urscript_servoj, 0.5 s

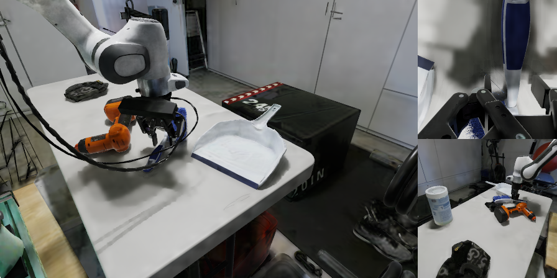R joints 3 4 -6 -142 2 146 -38, 477 -26 21, 0 0 -100, -54 84 0, 52. Camera 151 -583 450, 57 61 -55, 73 -69 -2
servoj([0.0488, 0.0627, -0.0980, -2.4724, 0.0400, 2.5550, -0.6689])
rq_move(105)

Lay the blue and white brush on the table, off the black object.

servoj([0.0488, 0.0536, -0.0979, -2.4778, 0.0401, 2.5529, -0.6717])
